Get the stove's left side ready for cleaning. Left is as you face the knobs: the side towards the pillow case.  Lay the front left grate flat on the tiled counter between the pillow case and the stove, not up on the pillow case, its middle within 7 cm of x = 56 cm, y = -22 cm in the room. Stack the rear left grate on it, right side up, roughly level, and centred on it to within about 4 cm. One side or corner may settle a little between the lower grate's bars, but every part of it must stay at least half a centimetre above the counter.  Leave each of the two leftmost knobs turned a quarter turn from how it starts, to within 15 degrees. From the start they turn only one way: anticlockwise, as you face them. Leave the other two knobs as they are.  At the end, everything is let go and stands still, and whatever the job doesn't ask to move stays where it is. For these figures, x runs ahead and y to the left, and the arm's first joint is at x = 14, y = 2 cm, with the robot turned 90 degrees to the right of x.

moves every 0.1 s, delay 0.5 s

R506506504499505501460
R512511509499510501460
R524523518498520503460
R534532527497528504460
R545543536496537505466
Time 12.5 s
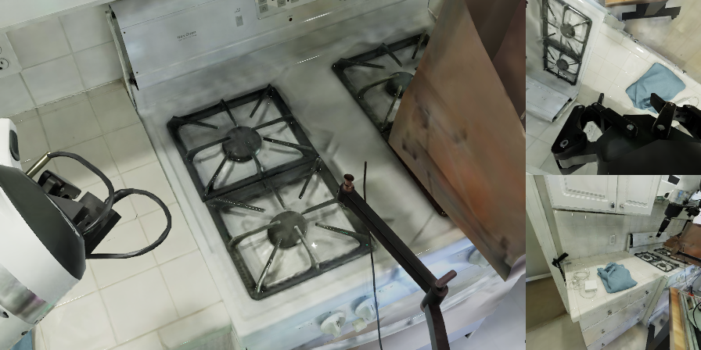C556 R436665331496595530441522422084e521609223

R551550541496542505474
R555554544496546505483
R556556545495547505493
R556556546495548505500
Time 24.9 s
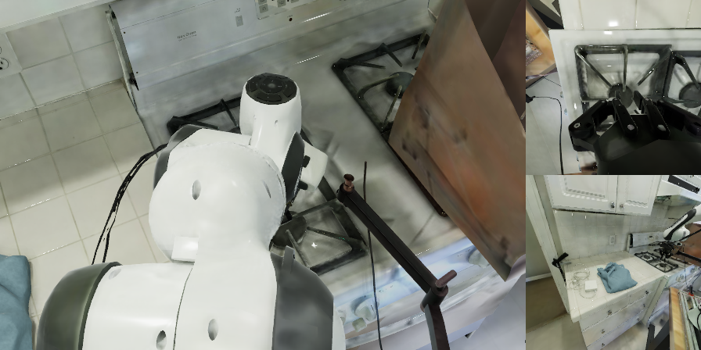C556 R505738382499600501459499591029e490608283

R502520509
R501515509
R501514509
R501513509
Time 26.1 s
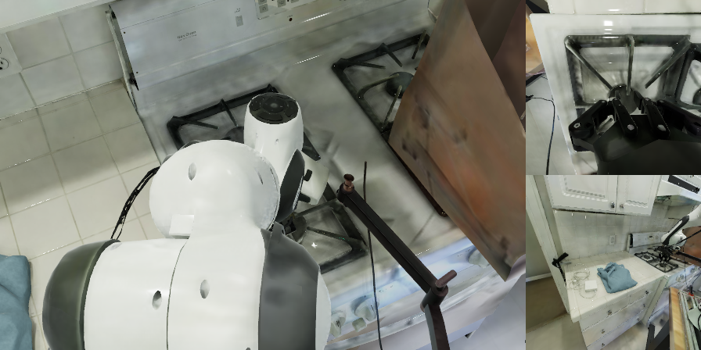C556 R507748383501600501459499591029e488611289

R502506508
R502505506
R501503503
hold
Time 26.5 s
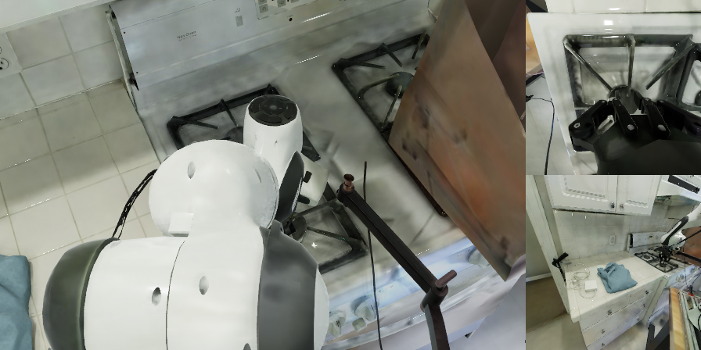C556 R506749383501600501459499591029e488612290

hold
R499498499
R499498499
R499498499
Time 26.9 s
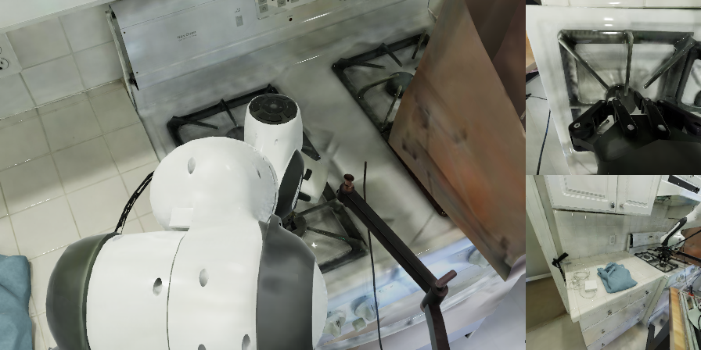C556 R507751385501600501457499590029e488613292

R499498498
R499498498
R499498498
R499498498
R499498498
R499498498
R499498498
R499498498
R500499498
R500500497
R500500497
R500501497
R500500498
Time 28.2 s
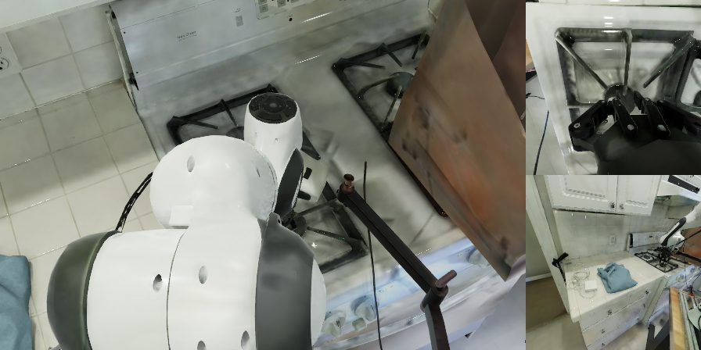C556 R507751385501600501457499590029e488613293

hold
hold
hold
R500501498
R499501496
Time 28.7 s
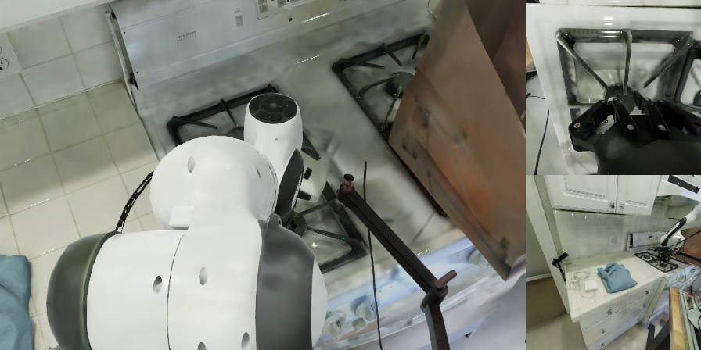C556 R507751385501600501457499590029e488613292

R499501496
R499501498
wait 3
R500500501500499500471
R500500501500499500471
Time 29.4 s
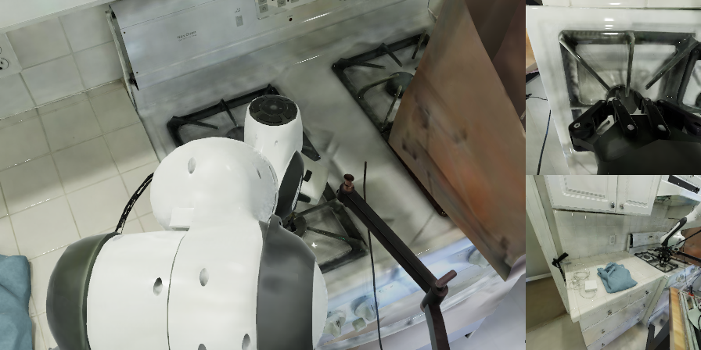C556 R507751384501600501457500590029e488613292

R500500501500499500474
R500500501500499500483
R500500501500499500491
R500500501500499500491
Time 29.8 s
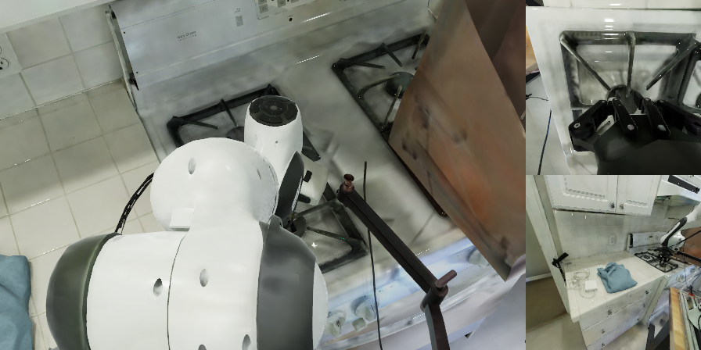C556 R507751384501600501457500590027e488613292

R500500501500500500491
hold
hold
hold
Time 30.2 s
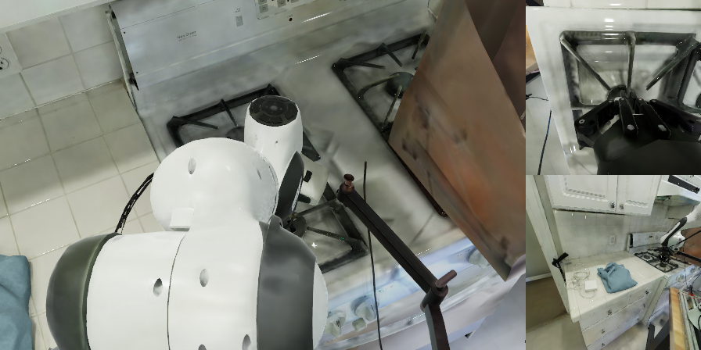C556 R507751384501600501457500590009e488613291

hold
R500495501
R500490501
R500477501
R500464501
R497453500
R495444501
R484445498
R474451493501503500491
R464463489501503500491
R458473484501503499491
R458480482501503499491
R458484481501503499491
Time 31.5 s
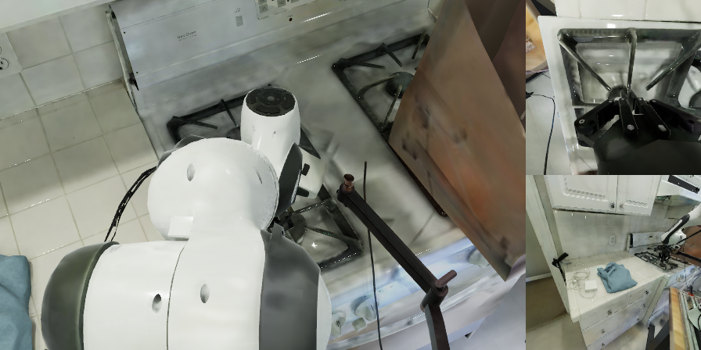C556 R505745383500600499455501589009e489611288

R459484483502504499491
R459484485503504499491
R471483490503504499491
R470484491503504500491
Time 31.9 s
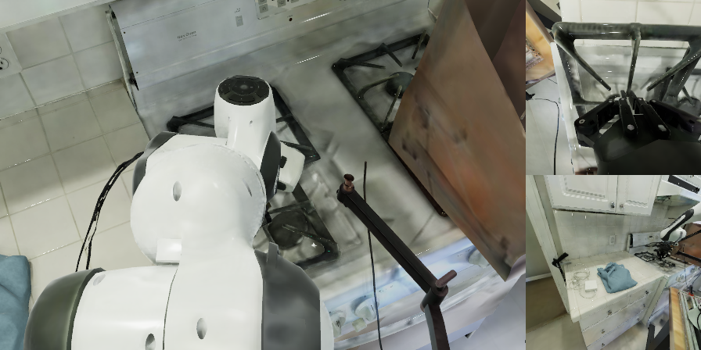C556 R494738380500600499454501589009e488607281

R469484490504504500491
R463485489504504499491
R471485492504504499491
R468485491503503499491
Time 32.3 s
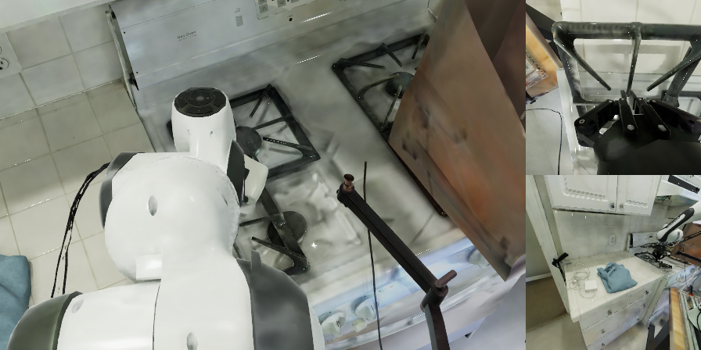C556 R480739373500600497454503589009e486606278

R466485491503503500491
R462486490504504500491
R470485493504504500491
R467485492504503500491
